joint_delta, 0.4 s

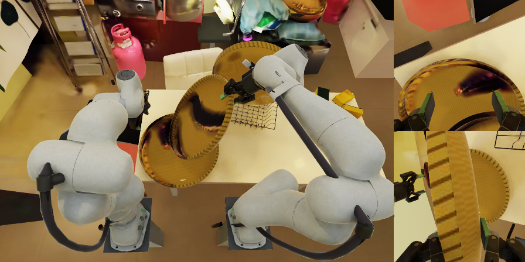R joints 35 -34 -34 -140 21 114 5, 407 -170 380, 3 60 -80, -13 -79 -60, 53. L joints 23 -16 -31 -150 -11 136 -67, 417 230 188, 1 2 -100, 93 -36 0, 87. Camera -191 -16 1193, 48 -2 -88, -2 -100 2

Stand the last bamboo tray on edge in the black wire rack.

R431514599599402444750460 L516560511531526515545500
